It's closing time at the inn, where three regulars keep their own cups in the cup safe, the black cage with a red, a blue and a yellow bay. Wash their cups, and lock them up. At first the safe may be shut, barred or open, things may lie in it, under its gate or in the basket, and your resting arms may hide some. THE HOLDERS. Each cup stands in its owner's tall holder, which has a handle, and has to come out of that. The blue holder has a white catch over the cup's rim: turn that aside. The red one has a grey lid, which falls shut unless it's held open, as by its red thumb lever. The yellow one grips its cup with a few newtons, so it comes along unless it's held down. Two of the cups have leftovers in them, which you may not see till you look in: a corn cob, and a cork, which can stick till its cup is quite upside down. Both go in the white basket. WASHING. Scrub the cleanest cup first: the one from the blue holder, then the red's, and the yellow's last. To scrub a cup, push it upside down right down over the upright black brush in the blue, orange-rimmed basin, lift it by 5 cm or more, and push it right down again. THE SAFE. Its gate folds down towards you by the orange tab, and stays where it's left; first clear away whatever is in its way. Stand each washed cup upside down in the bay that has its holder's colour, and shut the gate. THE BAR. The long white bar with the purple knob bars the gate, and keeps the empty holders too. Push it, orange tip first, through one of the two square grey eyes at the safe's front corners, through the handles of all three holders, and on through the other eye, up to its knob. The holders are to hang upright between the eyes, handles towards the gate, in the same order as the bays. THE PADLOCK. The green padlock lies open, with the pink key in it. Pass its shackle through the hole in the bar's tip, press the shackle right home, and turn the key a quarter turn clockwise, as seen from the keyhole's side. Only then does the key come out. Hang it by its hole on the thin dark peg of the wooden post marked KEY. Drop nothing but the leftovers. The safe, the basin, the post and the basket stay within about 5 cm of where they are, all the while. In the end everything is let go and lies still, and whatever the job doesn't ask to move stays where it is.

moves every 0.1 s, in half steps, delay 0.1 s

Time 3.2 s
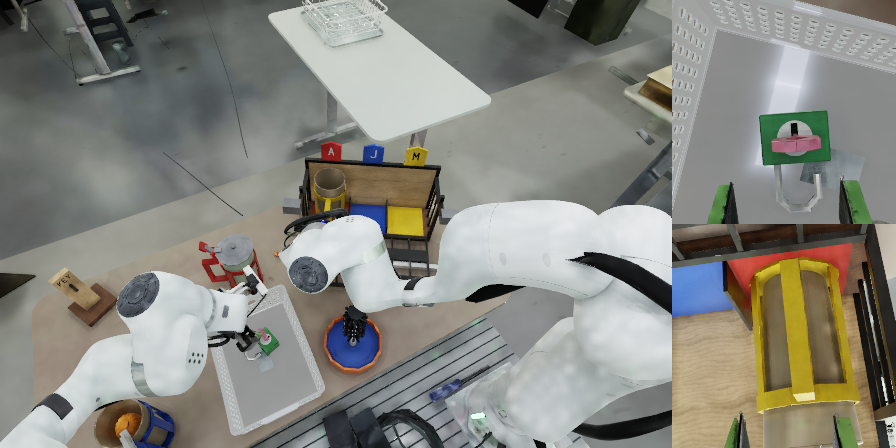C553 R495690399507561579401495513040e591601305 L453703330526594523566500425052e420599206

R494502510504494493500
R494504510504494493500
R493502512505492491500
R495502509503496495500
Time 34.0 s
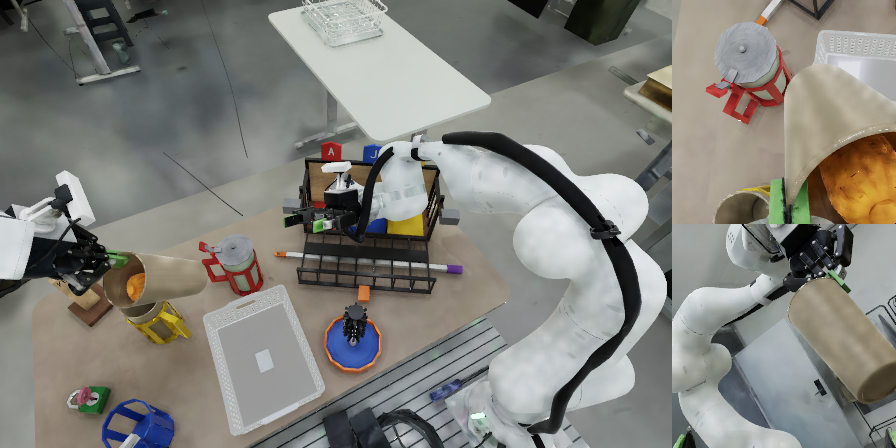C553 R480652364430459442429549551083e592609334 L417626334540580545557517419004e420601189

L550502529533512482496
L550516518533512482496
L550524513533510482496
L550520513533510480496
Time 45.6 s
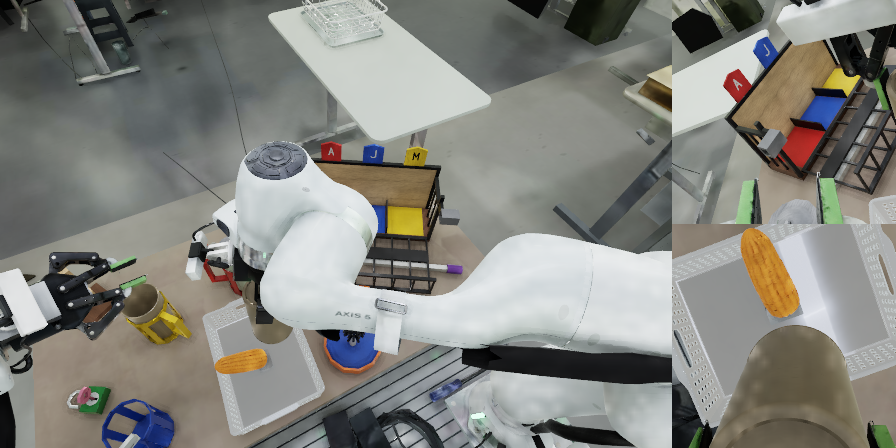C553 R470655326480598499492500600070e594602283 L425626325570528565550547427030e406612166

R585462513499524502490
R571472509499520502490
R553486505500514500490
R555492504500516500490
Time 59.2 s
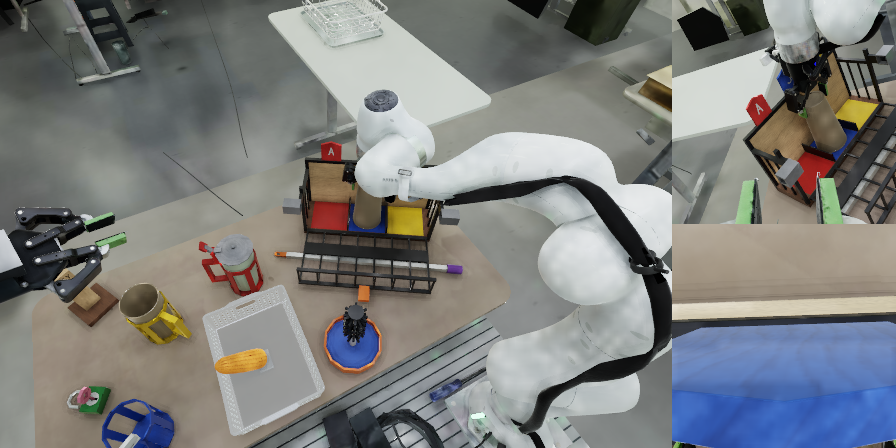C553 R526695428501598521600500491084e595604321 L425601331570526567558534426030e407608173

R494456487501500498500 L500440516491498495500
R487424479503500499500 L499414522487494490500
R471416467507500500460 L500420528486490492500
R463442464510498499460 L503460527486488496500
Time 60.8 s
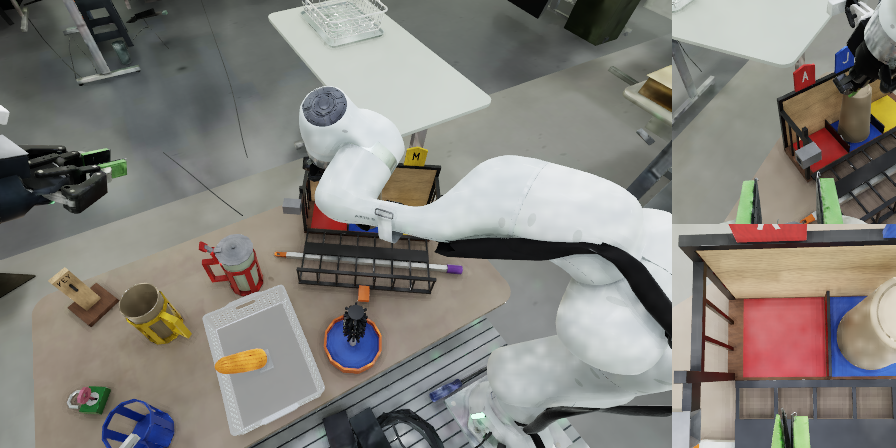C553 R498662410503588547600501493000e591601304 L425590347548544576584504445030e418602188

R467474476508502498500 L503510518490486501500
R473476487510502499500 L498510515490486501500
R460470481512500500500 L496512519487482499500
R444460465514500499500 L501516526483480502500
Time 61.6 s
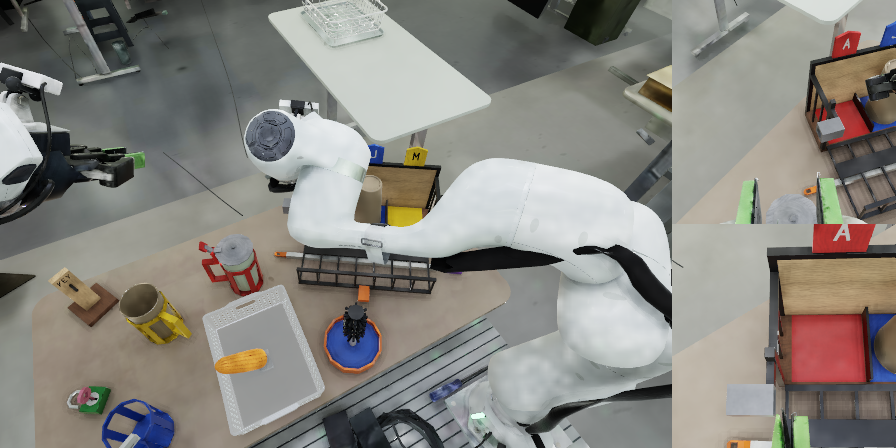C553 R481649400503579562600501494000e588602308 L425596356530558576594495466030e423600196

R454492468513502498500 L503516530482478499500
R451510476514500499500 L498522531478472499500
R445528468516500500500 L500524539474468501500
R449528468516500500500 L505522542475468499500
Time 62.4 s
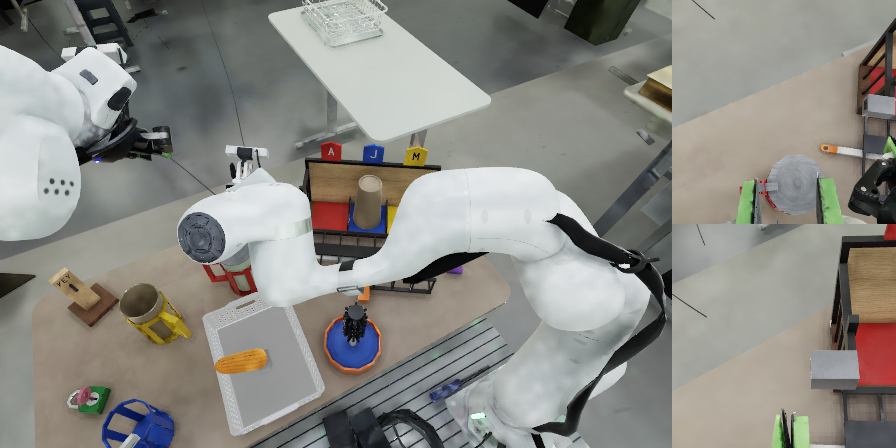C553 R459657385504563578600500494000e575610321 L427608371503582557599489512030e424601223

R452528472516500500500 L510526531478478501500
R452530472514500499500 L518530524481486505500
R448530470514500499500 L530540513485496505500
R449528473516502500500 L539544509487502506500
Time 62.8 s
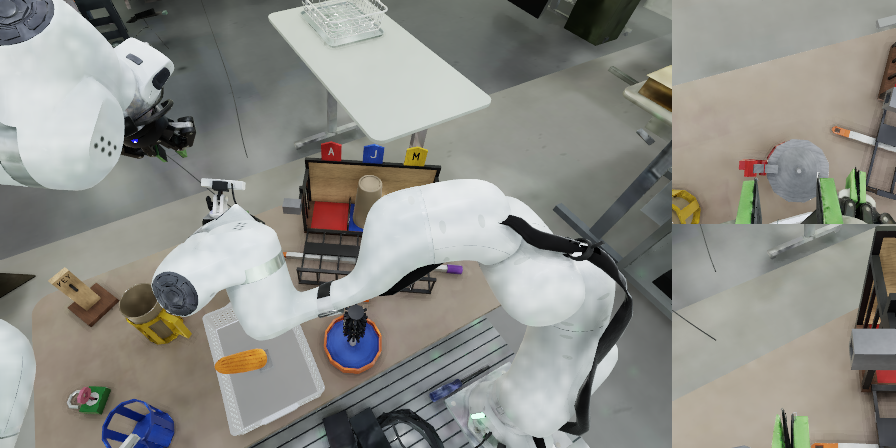C553 R449663379504555583600500495000e566615324 L430615376496589545597493523030e424605237

R452528472516502500500 L539548504489504507500
R450528471514500499500 L539550504489506507500
R451524474514500499500 L538548506490506506500
R458522478512502500500 L532542505492504507500
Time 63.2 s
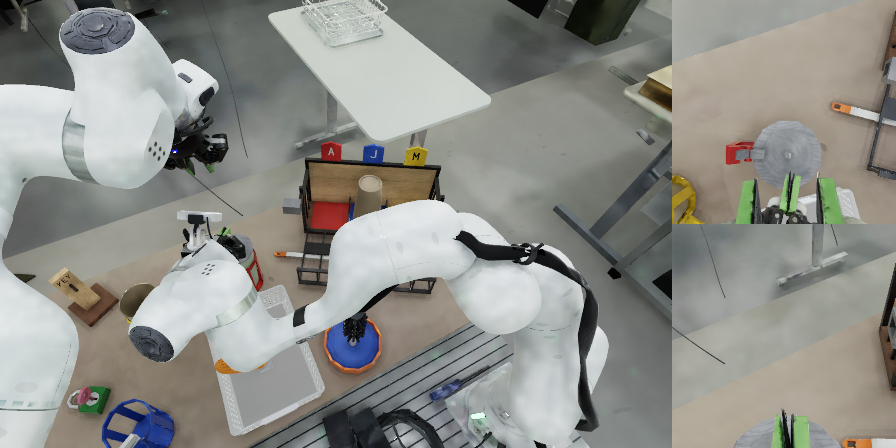C553 R438670372504544590600500496000e554624323 L440627378493593537598500518030e426608243

R469516482509502501500 L524528502494504506500
R477510489507500500500 L518520501495502504500
R480508491507500500500 L513518501495502501500
R481510489 L514518504496502502500
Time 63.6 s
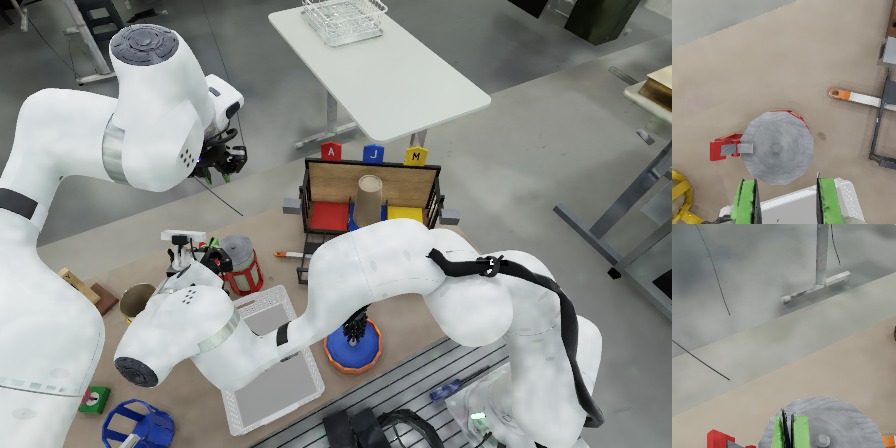C553 R433673369504539592600499496000e547629321 L444632378492594533599503515030e427609245

R483508490504500500500 L512514503496502502500
R487502495 L507510500
R492502498504500500500 L504506500
R491504495 L505508503499500502500
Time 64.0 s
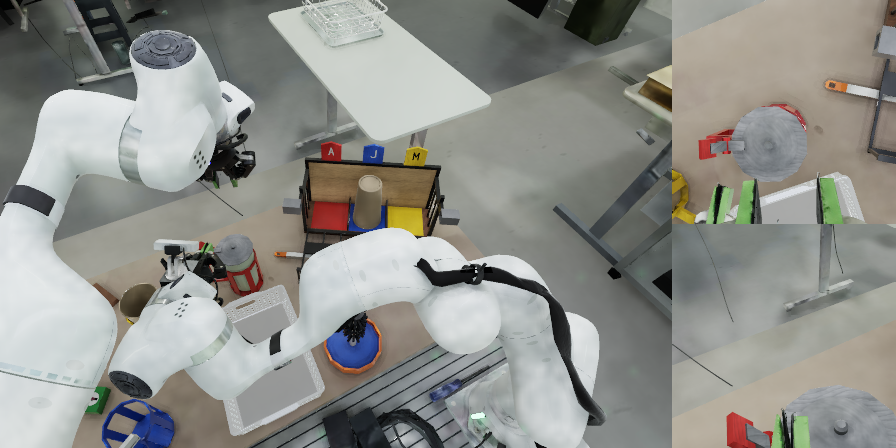C553 R430675368504537593600499496000e544632319 L447636379491595531599505514030e428611247

R490506494 L508510502498502503500
R488504493503502502500 L508510502
R491502495 L504504500
R495502497
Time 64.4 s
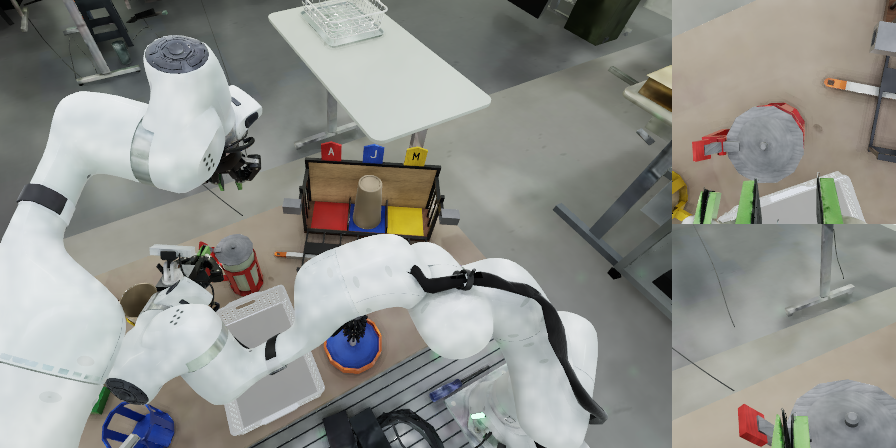C553 R428677366504535594600500496000e542635318 L449638379490595530599506512030e428611248

R500498500
R501496503
hold
hold
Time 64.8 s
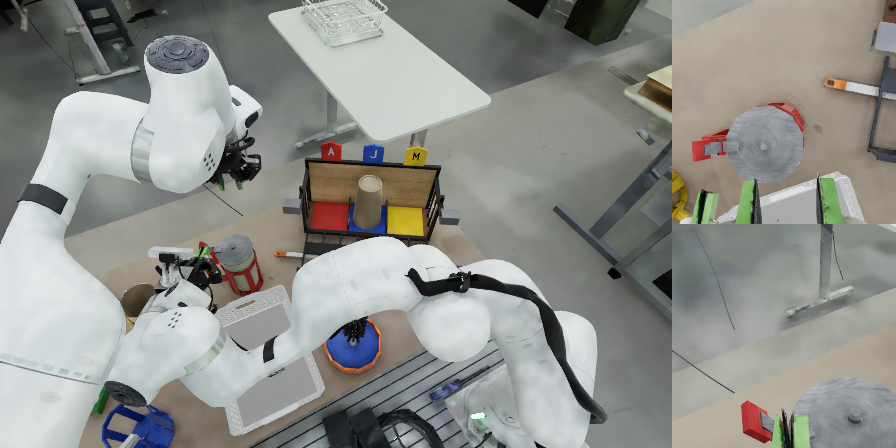C553 R427677366505535594600500495000e541636317 L449638379490595530599506513030e428611248

R499502509 L498510499
R499506518 L498520499
R495516536 L500540500
R491524548 L502552501
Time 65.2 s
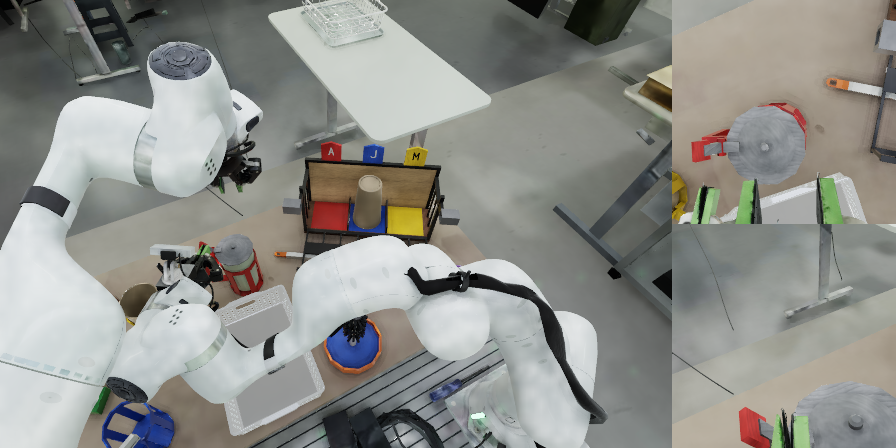C553 R427678370505534594600500495000e541636319 L448642379489595530599507513030e428610247

R485526542 L502564501
R480522530 L500564500
R476518509 L501562498
R475516499 L501562498
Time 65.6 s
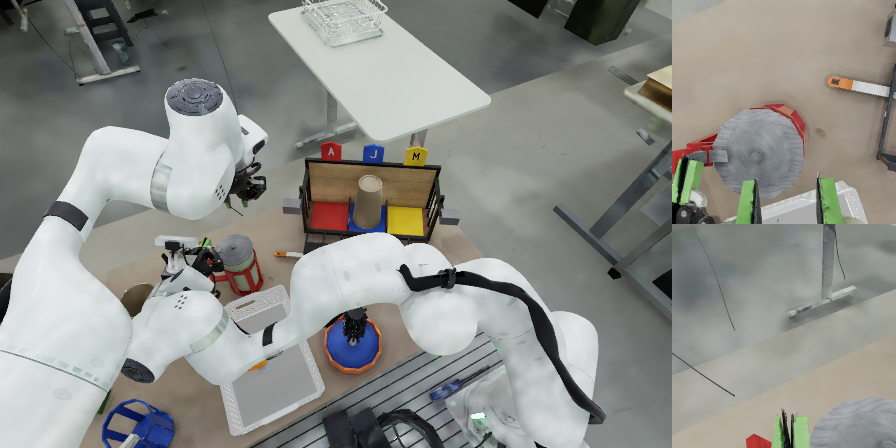C553 R425683376505535594600500495000e539640321 L449654379490595530599507513030e427609244

R482510494 L500536500
R486510496 L498530499
R487512499 L498530499
R485514498 L500538500
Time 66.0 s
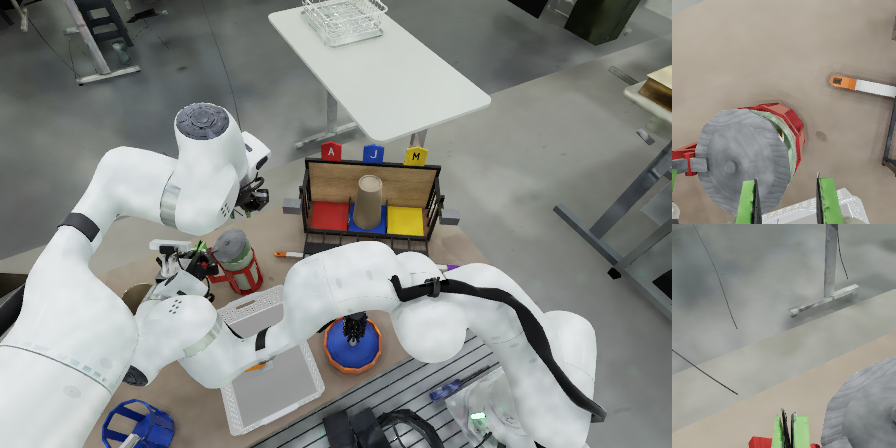C553 R421685376505535594600500495000e536644319 L449662379490595530599507513030e427608243

R483518497 L499528502
R487516499 L499514502
R488516500 L500512500
R490514501 L500508500
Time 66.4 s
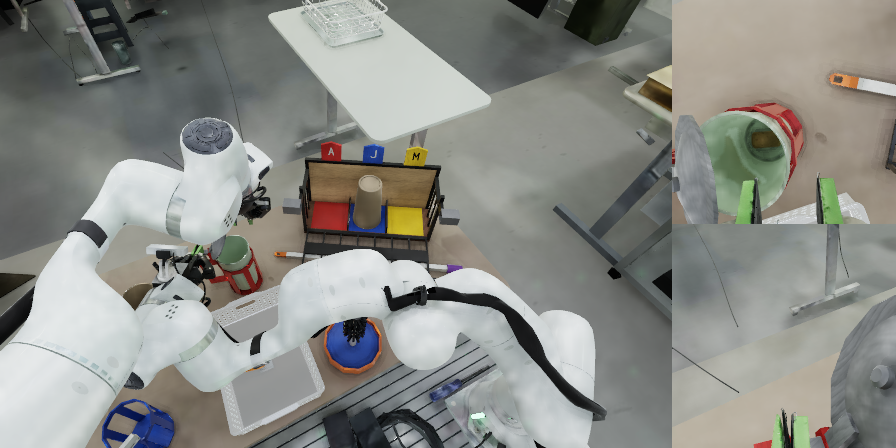C553 R418689375505534594600500495000e534649318 L449668379490595530599506513030e427608242

R493514500
R495514501
R496512500
R497510501
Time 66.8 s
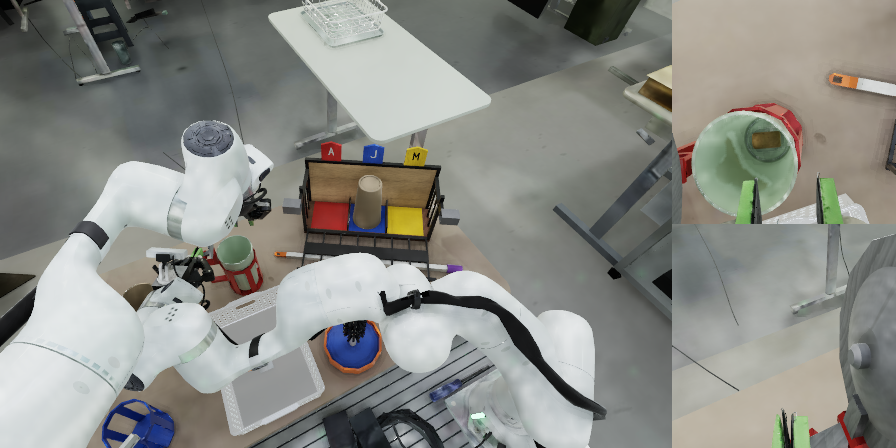C553 R418692375505534594600500495000e533651317 L449668379490595530599506513030e427608242

R499510502
R499508502
R500504500
hold
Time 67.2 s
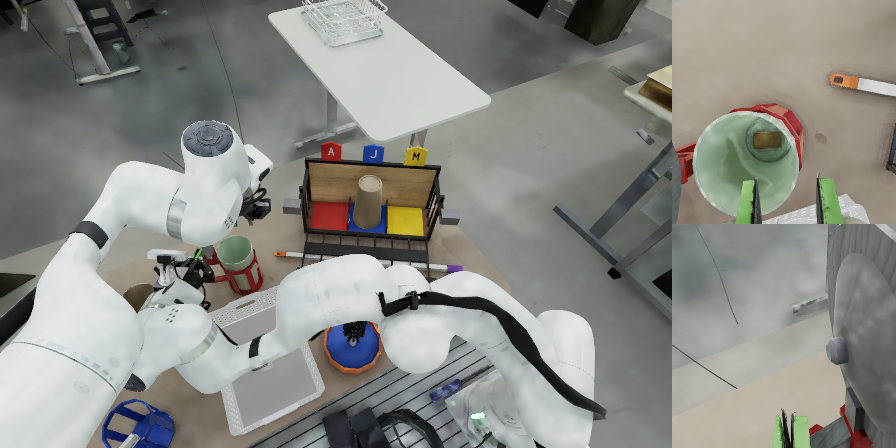C553 R418693375505534594600500495000e532651317 L449668379490595530599506513030e427608242

hold
hold
L501508498
L501518494
L504538489497498501500
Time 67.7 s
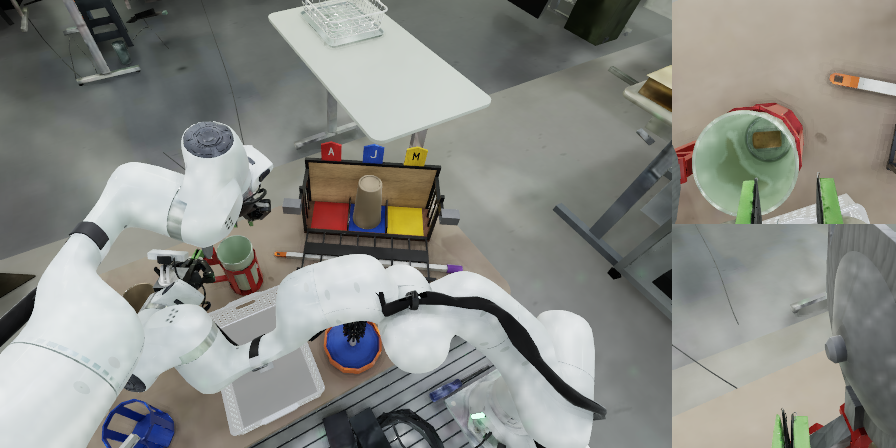C553 R418693375505534594600500495000e533651317 L449670379490595530599506513030e427608242

L505550484
L505556487
L503558488
L498558496502498501500
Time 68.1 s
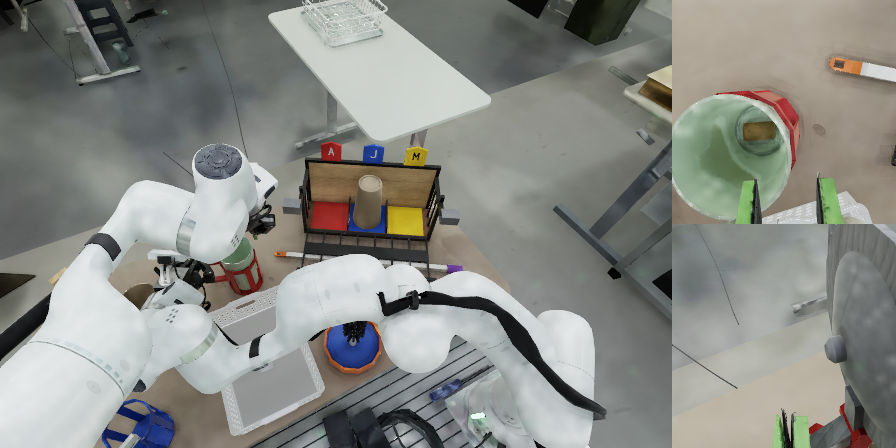C553 R418693375505534594600500495000e533651317 L450680376490595529599507513030e427608241

L496558507
L494558518
L495558520
L494544518
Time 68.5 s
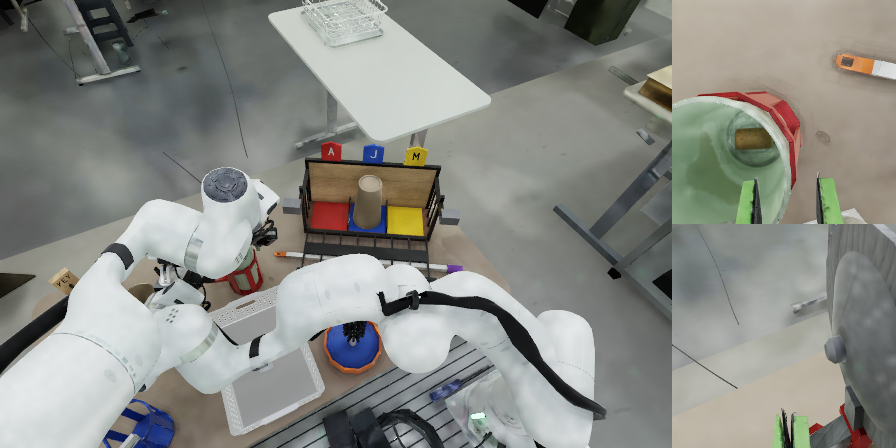C553 R418693375505534594600500495000e533651317 L449694377490595529599506514030e427609244

L495532513
L498516508
L500510504
L500502504502500501470
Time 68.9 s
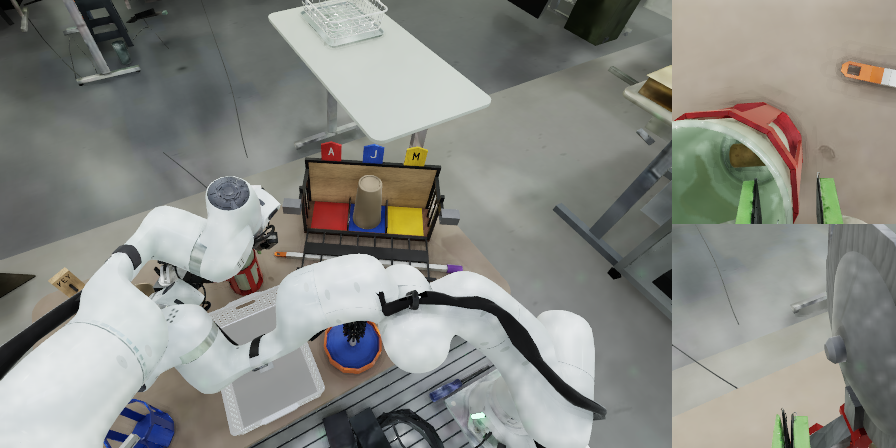C553 R418693375505534594600500495000e533651317 L448699379490595529599506514030e427610247

L499500502502500501470
L499500502500500500472
L500500500500500500482
L499500502500500500490
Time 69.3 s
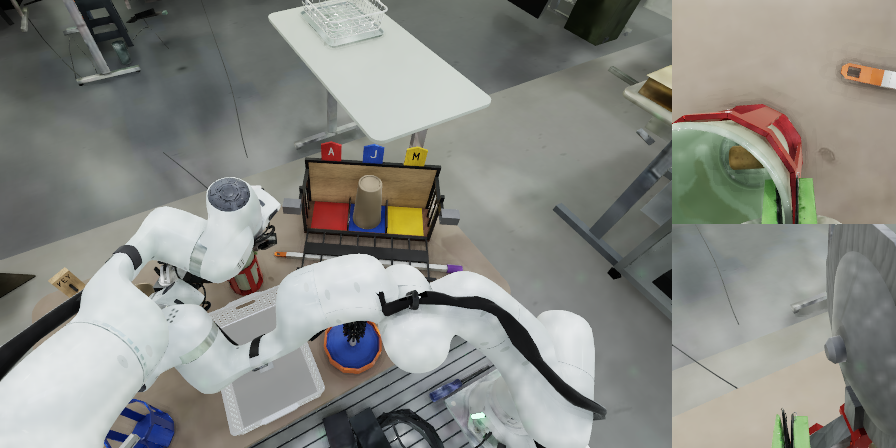C553 R418693375505534594600500495000e533651317 L448699379489595530599506515007e427610247

L502500501500500500495
L502486501500500500495
L500472500500500500495
L500440500
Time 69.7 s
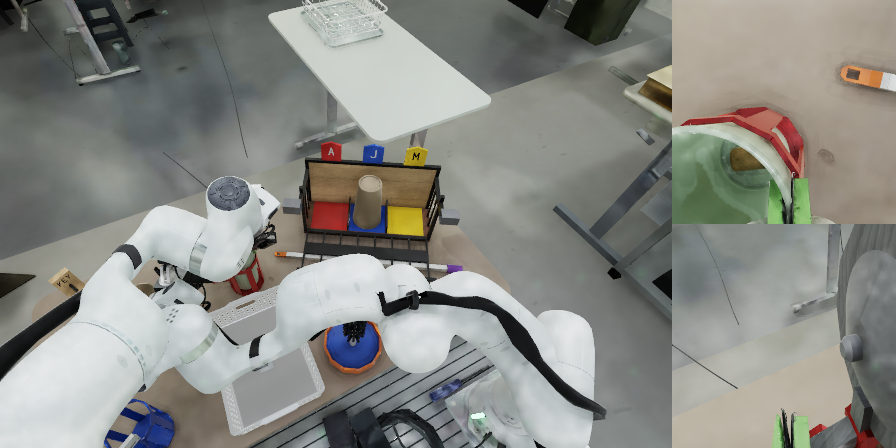C553 R418693375505534594600500495000e533651317 L448696380489595530599507515005e427610246

L501420498
L501406498
L501408498
L501412498
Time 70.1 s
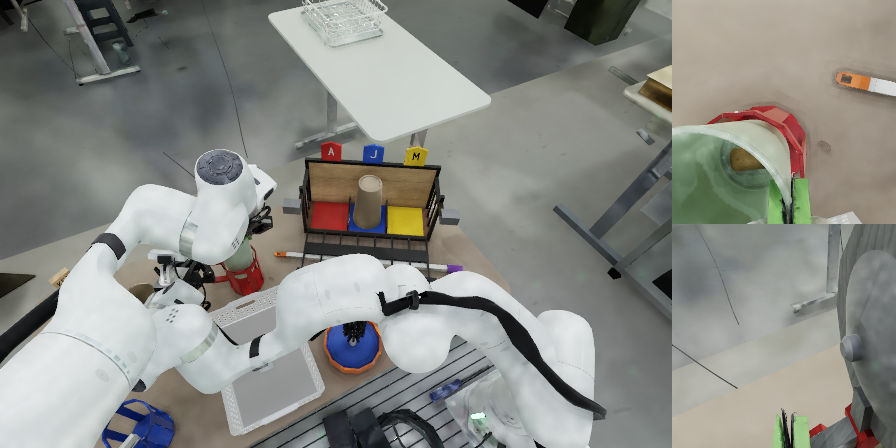C553 R418693375505534594600500495000e533651317 L448678379489595530599507515005e427608243

L501416498
L501440498
L502460501
L502488501
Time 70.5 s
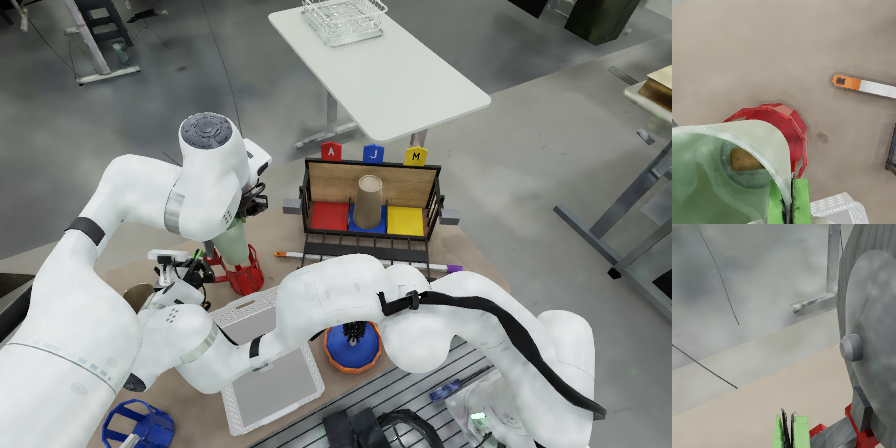C553 R418693375505534594600500495000e533651317 L448665379489595530599507515005e427608243

hold
hold
hold
hold
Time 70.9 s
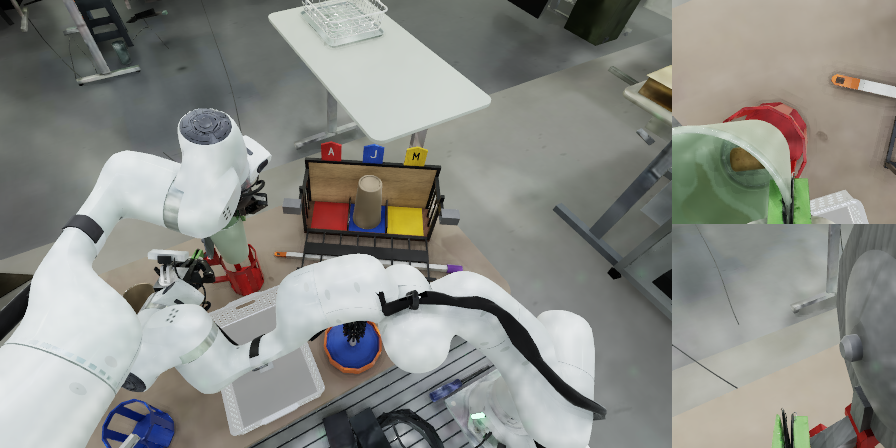C553 R418693375505534594600500495000e533651317 L448664379489595530599507515005e427608243

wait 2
R497492494501498498500 L500484500
R495484485 L502470501499500497495
R495472465500496500500 L503448495502496489495
R496466451 L504438493503494479495
R506458446499496497500 L504434489505492471495
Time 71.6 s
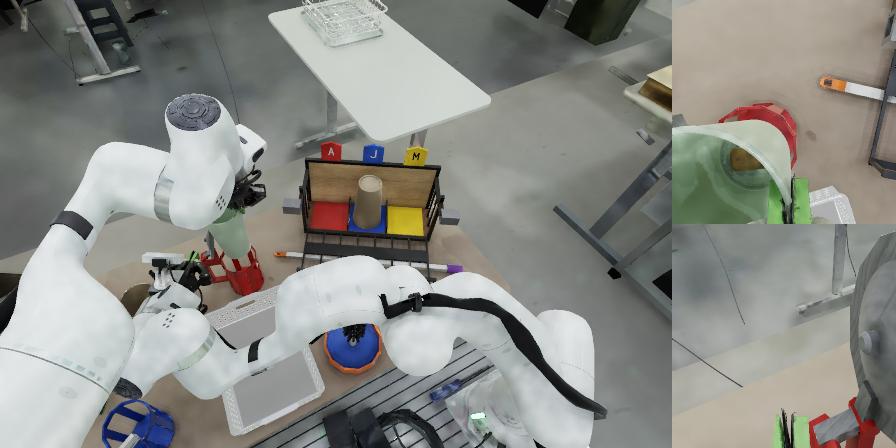C553 R416689369502535594600500498000e534648315 L449654379497595531598498517005e427608242

R514452448499494495500 L507438488506492466495
R533436459496486491500 L510442487507492465495
R550422466495478485500 L509444489507492465495
R553428477494478487500 L503454490507492472495
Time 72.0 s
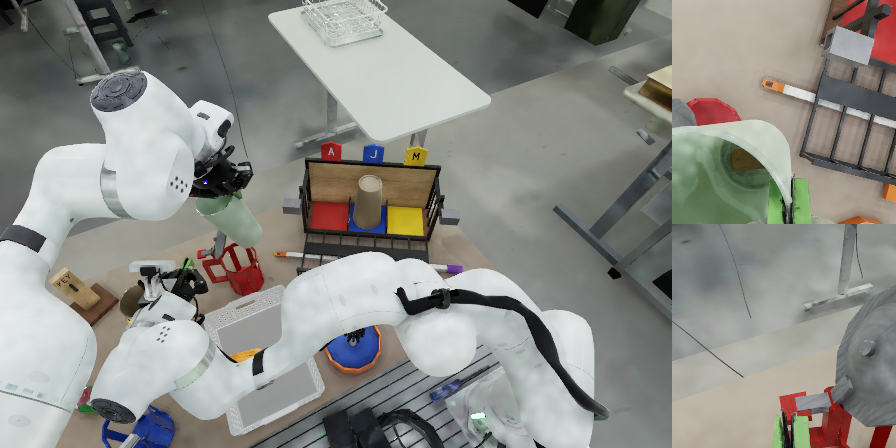C553 R422675359495537593600493507000e541636314 L451640377519591536593472523005e425605237

R543444481494482490500 L501464494507494476495
R534454481496484491500 L500472496508494479495
R522468485497488494500 L498482496504496486495
R527462486497488494500 L487486499507496488495
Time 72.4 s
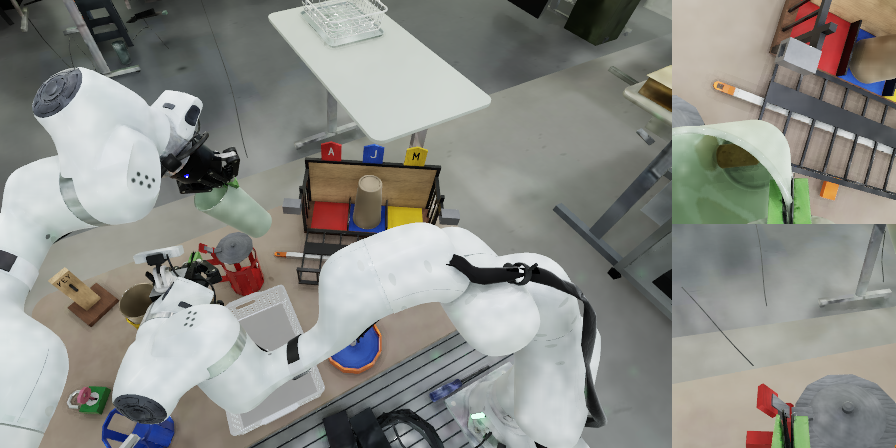C553 R430664355487540591597488519000e555620316 L450634377530586542587457525005e424603232

R528456484496484491500 L483488506512496484495
R537442480497482489500 L471486506516494481495
R529458487497488494500 L484492500507496488495
R524468486497490494500 L481492505510496487495
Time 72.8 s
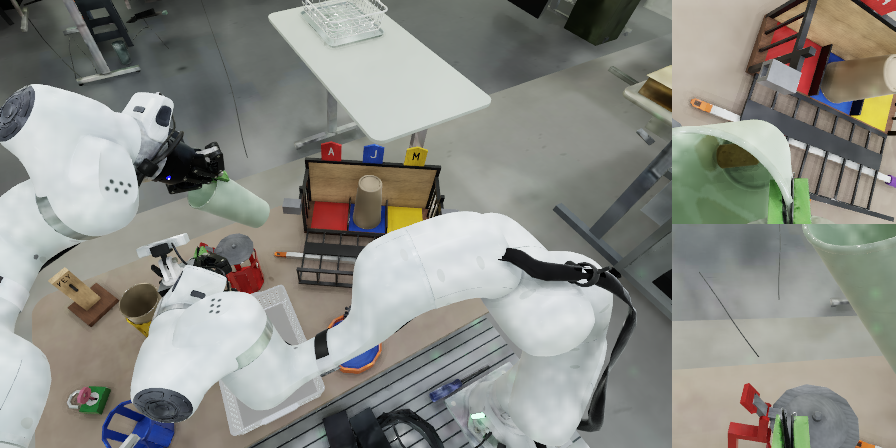C553 R436654352481543588594483529000e567612312 L446631378537578549581446525005e423602228

R527462486493484492500 L470492512515494483495
R539440481493482492500e575458451 L457494514517492482495
R544448484488484497500 L458494513521492480495
R537472489479486504500 L455484518524490475495
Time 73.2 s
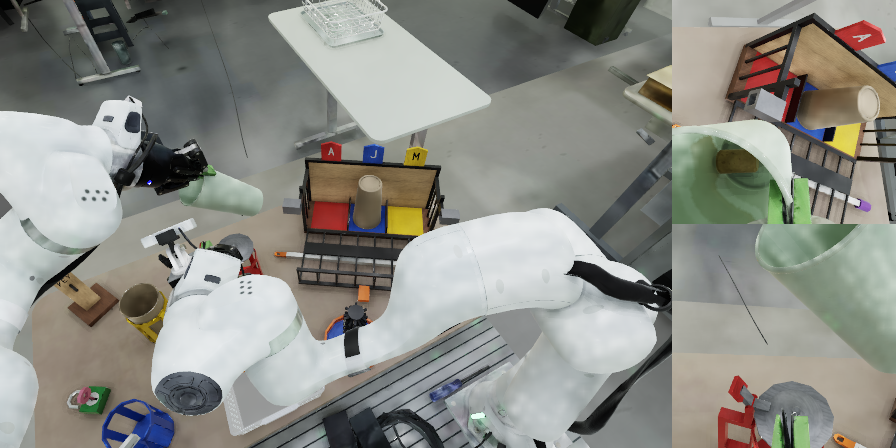C553 R442646349475548584590480539000e577606306 L440629381543569559573435522005e422602225

R529490505471488511500 L441490519525488473495
R527496509469490514500 L443488518524490475495
R525504505468492516500 L452486518527490474495
R525502505468492516500 L452488516526490476495
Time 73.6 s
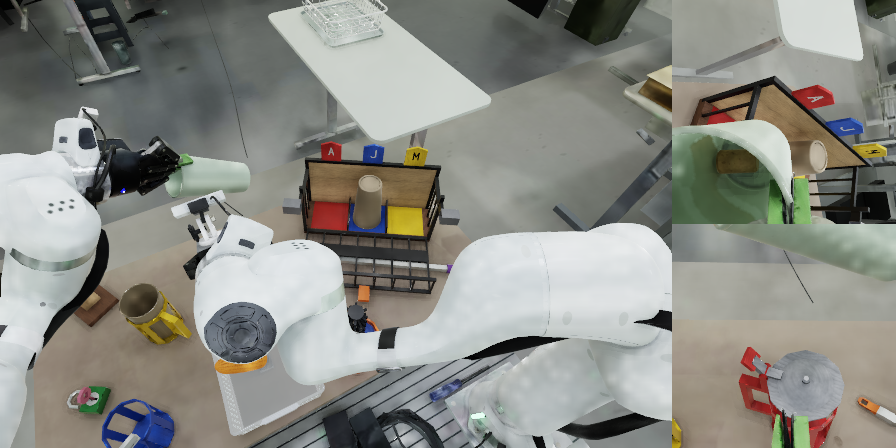C553 R448643349464562570588498547000e590601295 L428626386549547573557419514005e421601223

R526500506468492516500 L471498497518492481495
R525502505468492516500 L490506481512492484495
R524504502468490516500 L515516458504492489495
R524502502469490517500 L528524447501492491495
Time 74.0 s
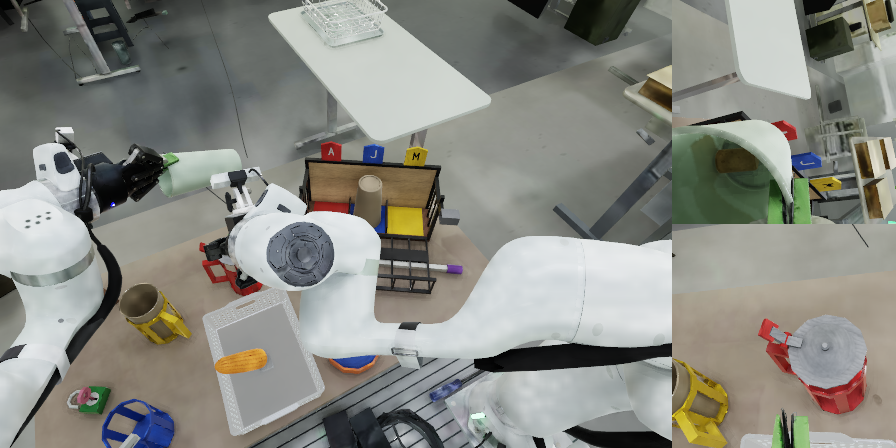C553 R453644351453571552585521548000e599601288 L423626385549532581544411508005e422601220

R526500503468492519500 L537526440497494494495
R524502502468492516500 L533526443497494494495
R522500501468490516500 L531526442497494494495
R522500501467490518500 L533526443498494492495
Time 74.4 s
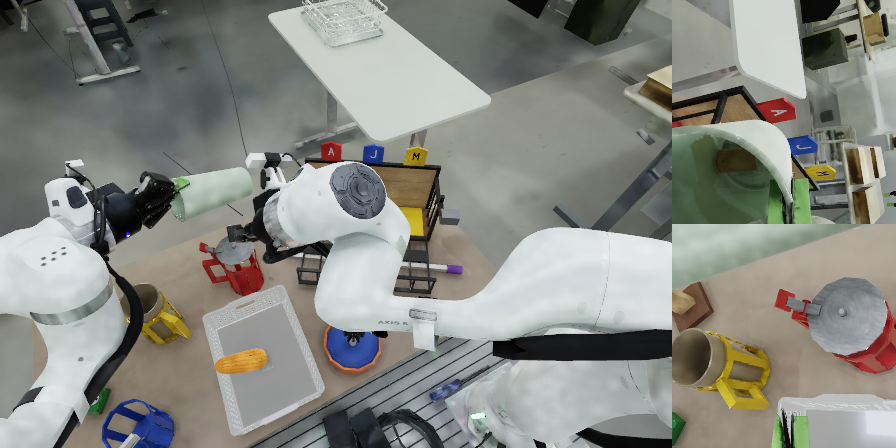C553 R459644353442575532579543544000e606600288 L430631374547531583539409511005e425599208

R525500501468490519500 L533528443498494492495
R524500502469490517500 L533528443497494494495
R522498501469490517500 L531526442497494494495
R522500501467488518500 L533524443497494494495
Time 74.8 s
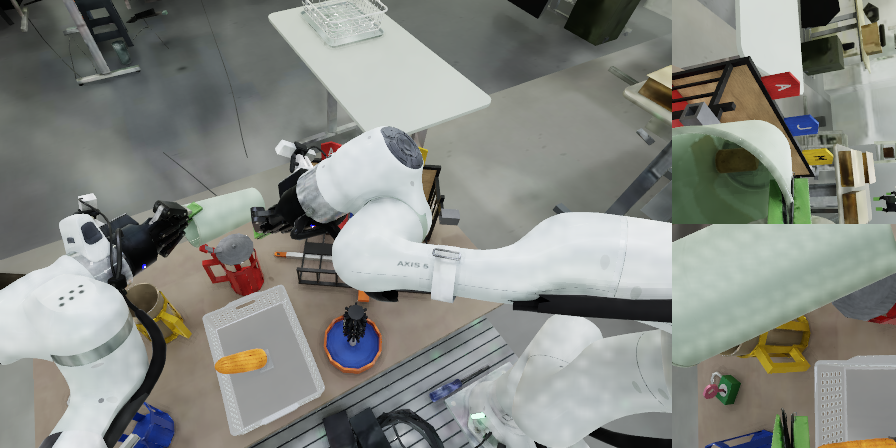C553 R464644355431572511570563534000e612600290 L437637362545530584533407515005e428600197

R522500501468490519500 L533526443497492494495
R522500501468490519500 L533526443497492494495
R522498499469490517500 L534526441498494492495
R524496502468490519500 L531526442498494492495
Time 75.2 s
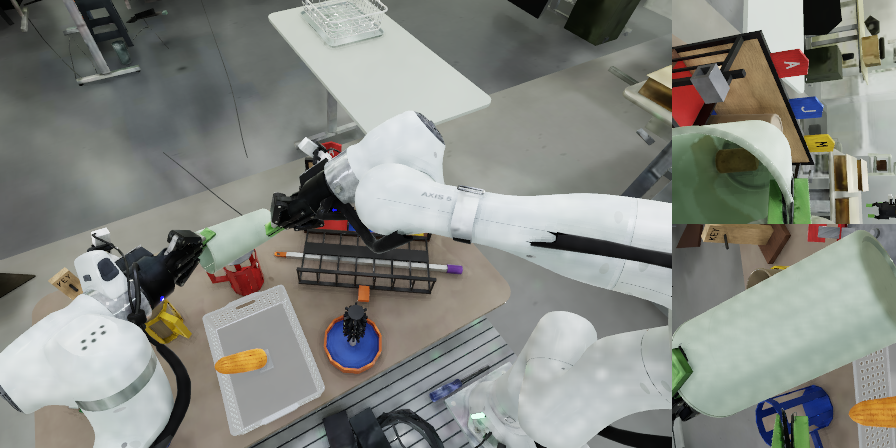C553 R470644356421560488558579517000e616600295 L445643349543530586527406519005e429603185

R523496504468490519500 L529526445497494494495
R522500501468490519500 L530524448497494494495
R521498503469490517500 L520516461499496495495
R522498506471492518500 L512512475
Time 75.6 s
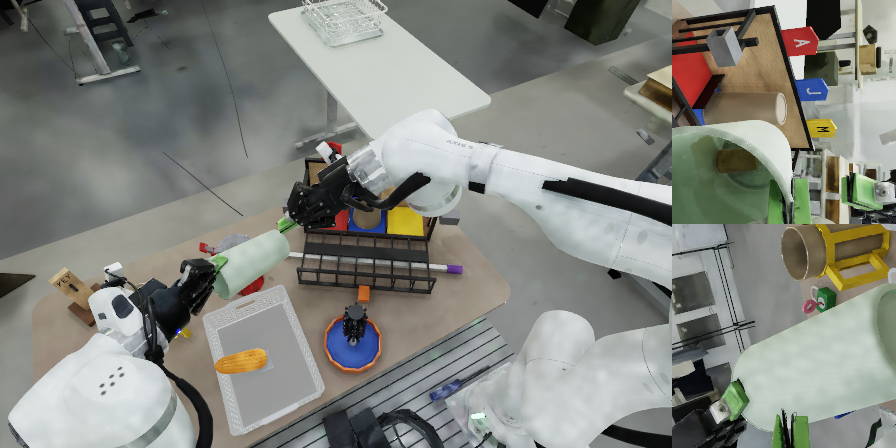C553 R476643358415544471547588498000e619601298 L450648339541529587522405522005e430605176

R520502505471492518500 L506504490
R519508504468494519500 L502502497
R514524504472498516540
R510538503475502515540
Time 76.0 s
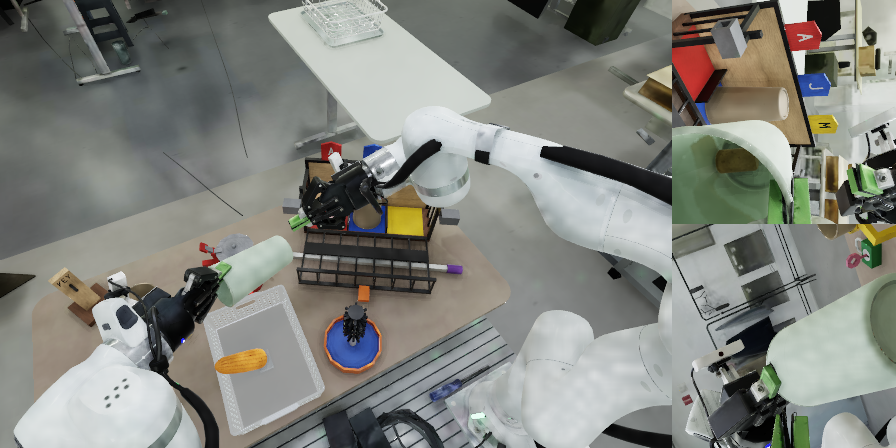C553 R480645360412528461537591480002e618601301 L451648338541529587522405522005e430606174

R505552499477504512540
R504552500480504511540
R503538499487504506540
R501528498490504506540
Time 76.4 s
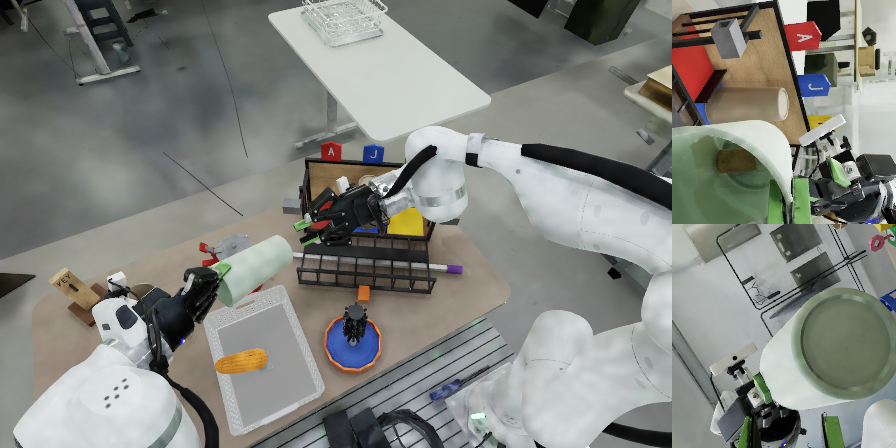C553 R482656360408513462528588462038e616600304 L451648338540529587522405522005e430606174

R499522497490502506540
R501526498491502504537
R498522499494500503529
R498512499495500504520
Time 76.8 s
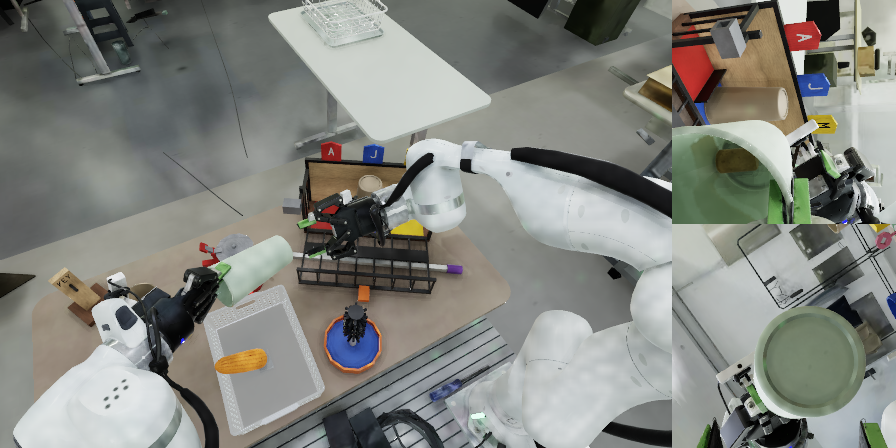C553 R483660361407508464525586455068e614600305 L451648338541529587522405522005e430606174

R499510497498500503511
R499512497498500503500
R498508496496500502500
R498514499496500502500
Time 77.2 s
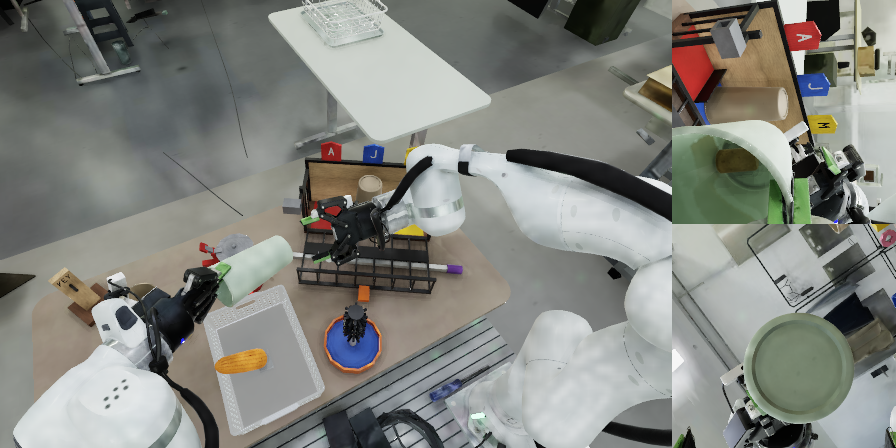C553 R483663361407505465523584451084e613600306 L451648338541529587522405522005e430606174

R498512499
R497504498
R498498496
R498498496
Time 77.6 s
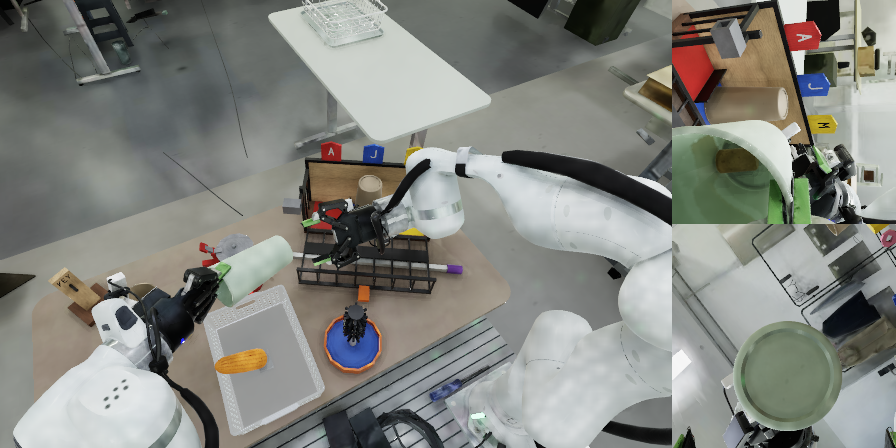C553 R483664361407504465522584450084e612600307 L451648338541529587522405522005e430606174

R498498496
R498498496
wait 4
R490500497
R482500494
R463502488499502502500
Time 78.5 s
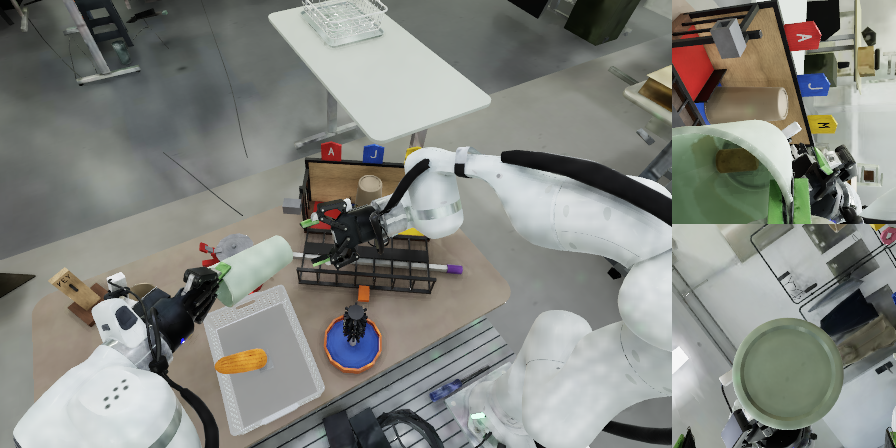C553 R482664360407504464523584451084e611600307 L451648338541529587522405522005e430606174

R452504486
R465504489
R472500496
R477498496
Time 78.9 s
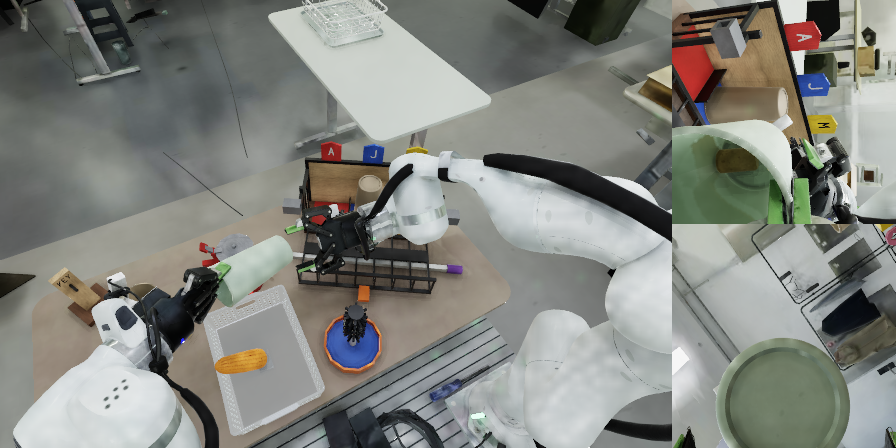C553 R475665357407503464522584451084e607600308 L451648338541529587522405522005e430606174

R471502490
R474504494
R487500499
R489500498
